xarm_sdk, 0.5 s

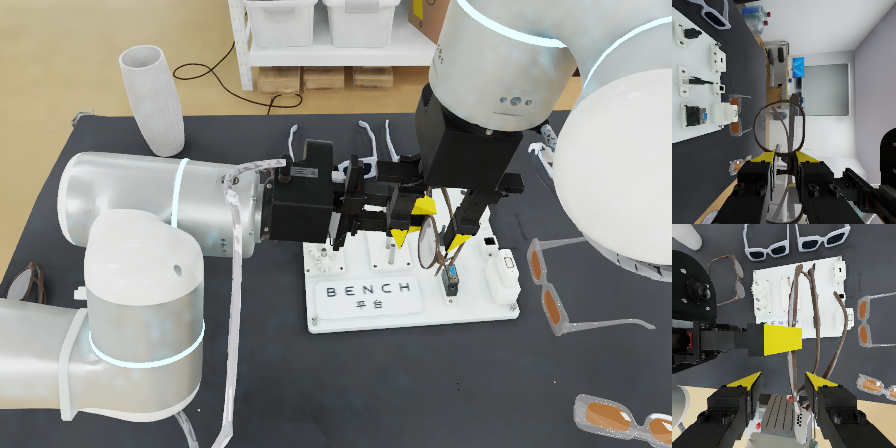R 470 -60 245, 2 14 -99, 1 -99 -14, 46. L 516 -64 228, 1 -99 -14, -1 -14 99, 19. Camera 110 35 685, 65 -1 -76, -1 -100 0
right.set_servo_cartesian([469.7, -60.3, 244.8, -171.9, -1.1, 0.3])
right.set_gripper_position(466)
left.set_servo_cartesian([516.3, -63.7, 228.2, 98.1, -0.7, 0.7])
left.set_gripper_position(189)

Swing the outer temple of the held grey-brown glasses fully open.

right.set_servo_cartesian([444.6, -89.3, 242.0, -171.6, -1.0, 0.0])
right.set_gripper_position(471)
left.set_servo_cartesian([515.8, -64.0, 228.6, 98.1, -0.7, 0.6])
left.set_gripper_position(0)
